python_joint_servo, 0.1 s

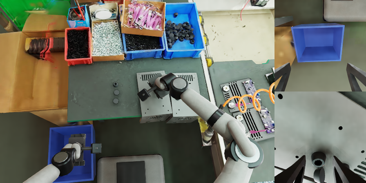R joints -84 42 -78 -90 2 9 -75, 521 -132 33, 0 0 -100, 87 49 0, 41. L joints -72 92 -98 -141 -3 38 -49, 274 242 -63, -1 -2 -100, -100 1 1, 89. Torso joints 400. Base. Camera 228 24 907, 32 -6 -94, -5 -100 5
right.servo_j([-1.469, 0.737, -1.369, -1.572, 0.038, 0.150, -1.301])
right.gripper.move(0.041)
left.servo_j([-1.263, 1.598, -1.711, -2.457, -0.055, 0.657, -0.851])
left.gripper.move(0.089)
torso.move(0.400)
base.move(0.000, 0.000, 0.000)

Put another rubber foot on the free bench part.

right.servo_j([-1.464, 0.734, -1.371, -1.572, 0.035, 0.152, -1.297])
right.gripper.move(0.040)
